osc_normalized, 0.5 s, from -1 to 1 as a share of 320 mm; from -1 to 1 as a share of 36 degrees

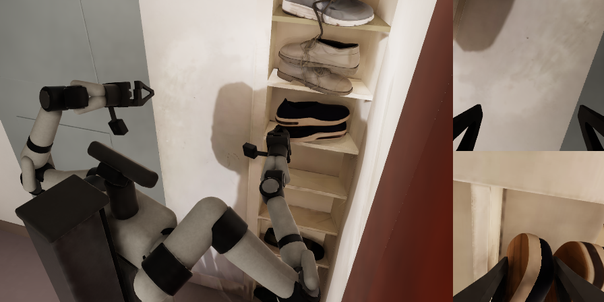R 609 -63 37, 91 42 7, -13 13 98, 41. L 320 256 199, 93 1 -36, -13 94 -31, 89. Base. Camera -313 -544 736, 63 48 -60, 61 -79 0

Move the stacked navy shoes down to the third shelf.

[-0.001, 0.002, -0.003, -0.002, 0.004, 0.001, 1.00, 0.000, 0.000, 0.000, 0.000, 0.000, 0.000, -0.98, 0.000, 0.000, 0.000]
